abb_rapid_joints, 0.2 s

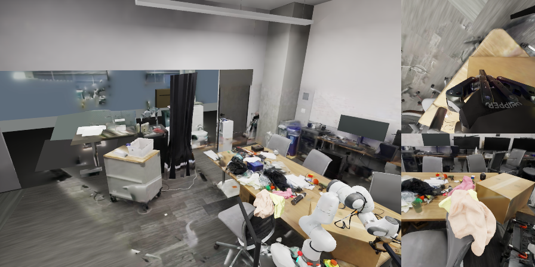R joints -68 9 -12 -138 19 154 -75, 103 -519 222, 13 -10 -99, 35 94 -5, 0. Camera -1091 672 1526, 94 10 -33, 11 -99 0
MoveAbsJ [-67.8,9.2,-11.5,-137.7,19.3,153.8,-75.3], vmax, fine, tool0;
g_MoveTo 0.4;

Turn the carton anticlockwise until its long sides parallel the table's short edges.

MoveAbsJ [-67.9,9.4,-11.4,-137.2,20.1,153.8,-76.0], vmax, fine, tool0;
